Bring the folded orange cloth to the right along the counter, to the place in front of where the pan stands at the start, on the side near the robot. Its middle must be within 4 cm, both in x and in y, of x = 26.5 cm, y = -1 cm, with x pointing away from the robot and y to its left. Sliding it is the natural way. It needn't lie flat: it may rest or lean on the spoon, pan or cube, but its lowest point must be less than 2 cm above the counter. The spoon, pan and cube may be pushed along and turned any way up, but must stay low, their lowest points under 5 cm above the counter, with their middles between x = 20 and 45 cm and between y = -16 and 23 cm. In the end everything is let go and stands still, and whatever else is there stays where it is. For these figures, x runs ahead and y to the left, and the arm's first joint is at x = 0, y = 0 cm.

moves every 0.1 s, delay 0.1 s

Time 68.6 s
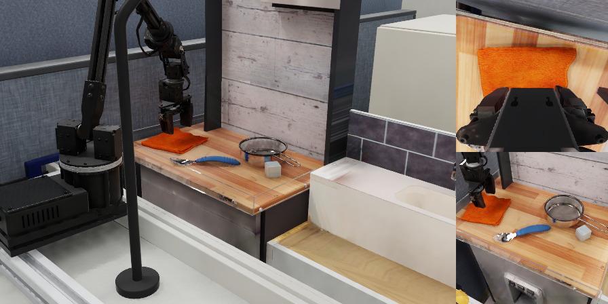C521 R475588521501600501444502417052

R500507499
R499507500
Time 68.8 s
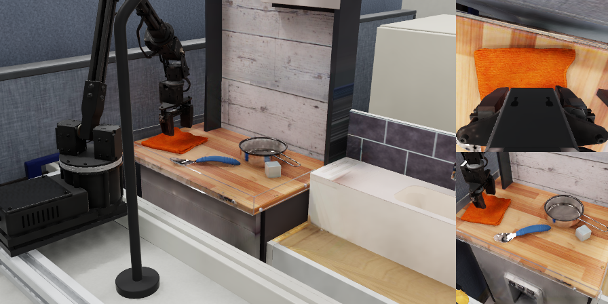C521 R475589522501600502444502417052

R500508499
R500508499
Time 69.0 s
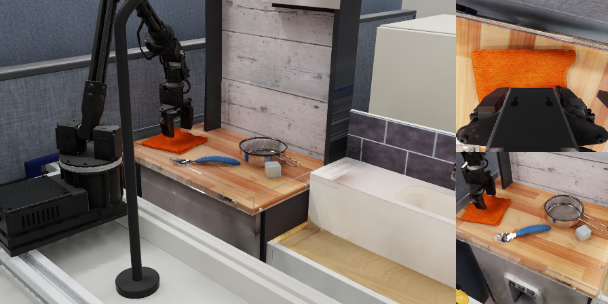C521 R475590522501600502444502417052

R500508499
R500508498
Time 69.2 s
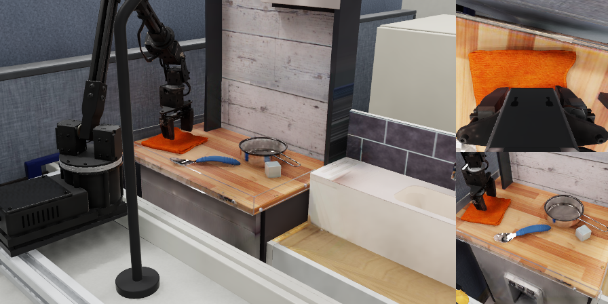C521 R475591522501600502444503417052

R500508498
R499509498
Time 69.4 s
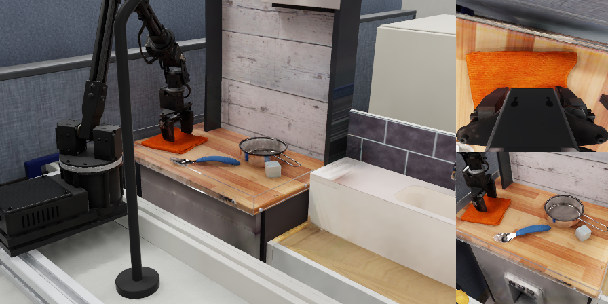C521 R475592522501600502444503417052

R500509498
R500510498
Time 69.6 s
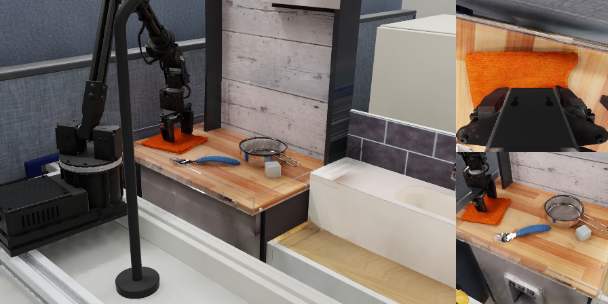C521 R475592523501600503444503417052

R500500500500500500500
R500500500
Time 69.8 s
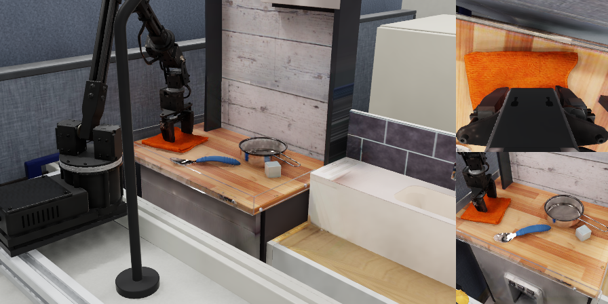C521 R476592523501600503444504417052

R500502499
R500503499
R506507486499503500500
R511511474499507500500
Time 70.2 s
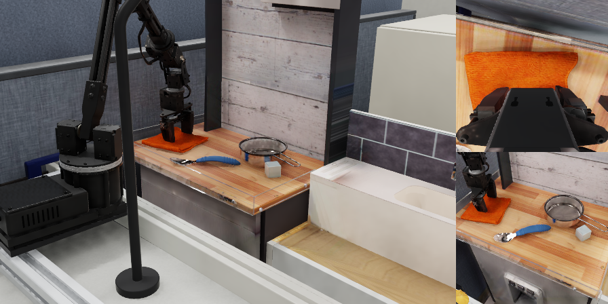C521 R476592523502600505444505417052

R514509465499507500500
R519508456496508501500
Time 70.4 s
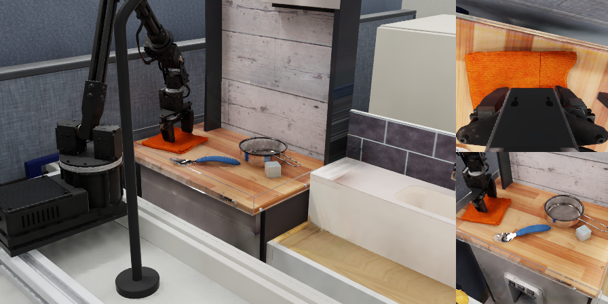C521 R477592520503599510442510419052

R520509453495509502500
R519509453495508502500
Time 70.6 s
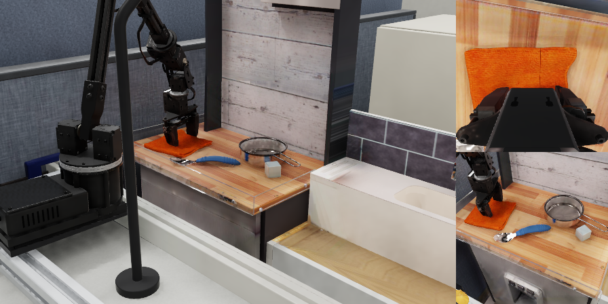C521 R480592514503599510436510423052

R519509451494507502500
R519509451494507502500
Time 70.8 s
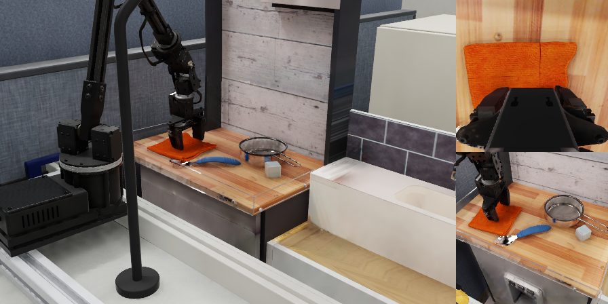C521 R484592507503599510434510426051

R519509452495506502500
R519510452495506502500
